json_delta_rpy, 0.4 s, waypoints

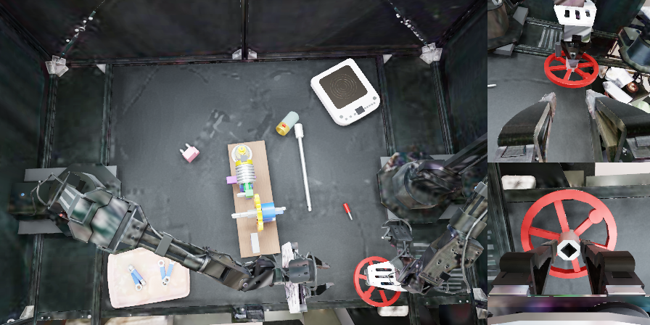R -246 -321 89, -14 8 -99, 4 100 8, 26. L -224 -167 161, -3 -94 -33, -98 -4 21, 30. Camera -158 24 1053, 23 -1 -97, -4 -100 0

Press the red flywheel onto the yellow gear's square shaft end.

{"right": {"position": {"x": 2.0, "y": 42.9, "z": 17.4}, "rotation": {"roll": 14.2, "pitch": 21.2, "yaw": -2.2}, "grip": 0.00}, "left": {"position": {"x": 69.3, "y": 94.6, "z": 101.6}, "rotation": {"roll": -4.9, "pitch": -2.7, "yaw": 0.6}}}
